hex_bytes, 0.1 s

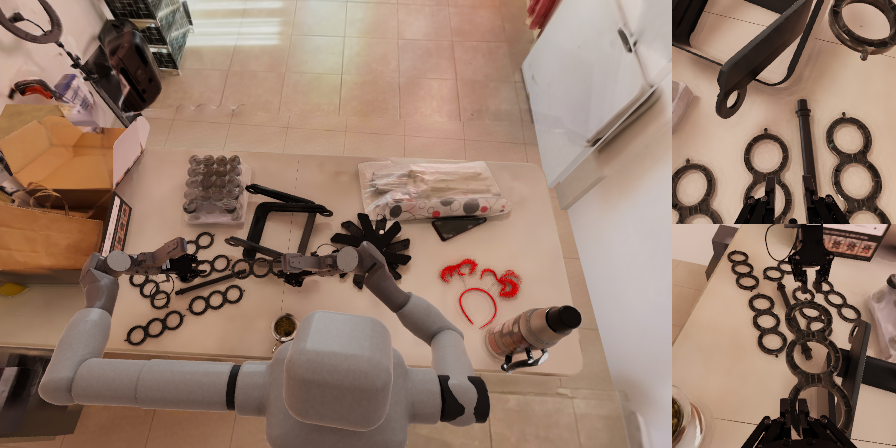R -167 1087 345, -82 57 2, -7 -14 99, 8. L -430 1151 389, 64 74 21, 29 2 -96, 24. Camera 1242, 0 91 42, 100 0 0

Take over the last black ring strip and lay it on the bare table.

800800800800800800FFF93F8257CD7EE80589B8CE
